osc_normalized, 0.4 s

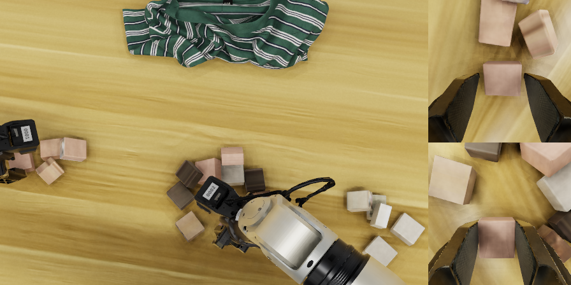R 240 -16 16, 15 31 -94, 90 -44 0, 30. L 282 291 19, 18 -18 -97, -90 -42 -9, 44. Camera 93 -19 774, 32 5 -95, 16 -99 0

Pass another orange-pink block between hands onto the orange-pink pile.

[0.007, 0.018, 0.291, 0.246, 0.159, -0.080, 1.00, -0.020, -0.085, 0.274, -0.219, -0.129, -0.056, -0.10]
